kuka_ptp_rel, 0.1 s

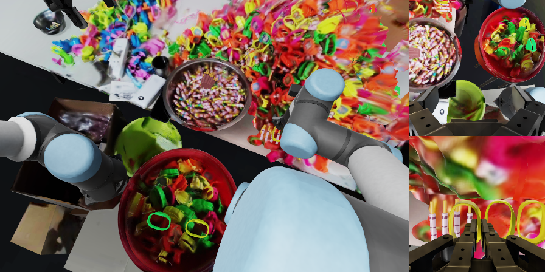R joints -245 -104 148 -139 -89 -8, 323 -220 79, 10 0 -99, 0 -100 0, 5. L joints -142 -119 100 -67 -119 80, 248 270 450, -17 -45 -88, -99 5 16, 85. Camera -90 -71 766, 41 14 -90, 32 -95 0

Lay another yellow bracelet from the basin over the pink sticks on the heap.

R: PTP_REL {A1 -0.07, A2 0.11, A3 -0.13, A4 0.19, A5 0.06, A6 -0.02}
R: GRIP(16.6)
